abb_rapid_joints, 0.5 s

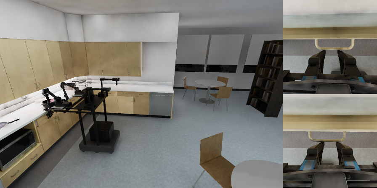R joints 9 63 35 4 -32 3, 313 -258 -120, 36 0 -93, 0 -100 0, 36. L joints -20 62 32 -17 -29 0, 322 209 -122, 37 0 -93, -1 -100 -1, 36. Camera -1610 2239 1136, 10 -94 -33, -99 -11 0
T_ROB_R: MoveAbsJ [8.6,62.9,35.5,3.7,-31.5,3.4], vmax, fine, tool0;
T_ROB_R: g_MoveTo 35.9;
T_ROB_L: MoveAbsJ [-19.9,62.2,32.1,-16.8,-28.5,-0.3], vmax, fine, tool0;
T_ROB_L: g_MoveTo 35.7;

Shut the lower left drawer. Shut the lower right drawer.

T_ROB_R: MoveAbsJ [7.2,63.9,27.9,3.9,-30.9,1.6], vmax, fine, tool0;
T_ROB_R: g_MoveTo 35.2;
T_ROB_L: MoveAbsJ [-17.9,63.1,25.0,-18.6,-28.0,2.9], vmax, fine, tool0;
T_ROB_L: g_MoveTo 34.9;
